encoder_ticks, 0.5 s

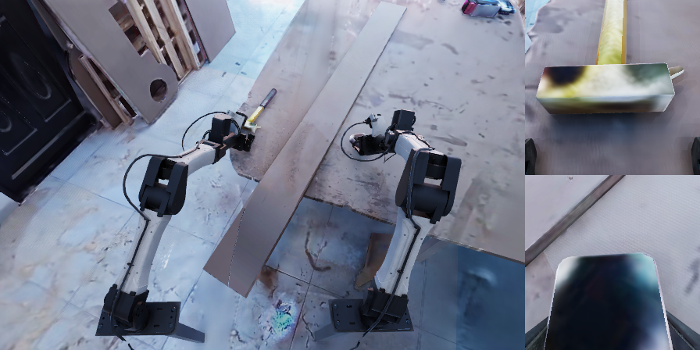R joints -16 131 96 -20 -26 -21, 558 -394 47, 62 28 -73, 28 -95 -13, 62. L joints -20 154 118 3 5 4, 647 54 13, 76 -38 -53, -45 -89 -1, 98. Camera -97 -28 837, 55 0 -83, -1 -100 -1
1863,3537,3144,1822,1750,1807,62,1817,3802,3396,2086,2106,2095,98

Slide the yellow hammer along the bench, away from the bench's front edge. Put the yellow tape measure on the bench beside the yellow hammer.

1894,3502,3149,1873,1758,1826,21,1816,3733,3303,2179,2100,2093,98
